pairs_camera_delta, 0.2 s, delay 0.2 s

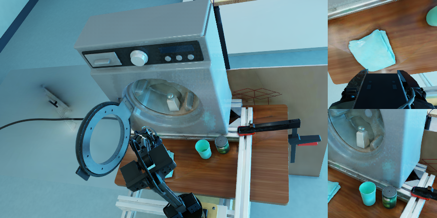R -23 166 964, 23 55 80, 88 23 -41, 49. Camera 927, -31 -57 -76

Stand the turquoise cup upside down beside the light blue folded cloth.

position x=+34 y=+7 z=+22 rotation rx=+25.6 ry=+0.2 rz=+17.8
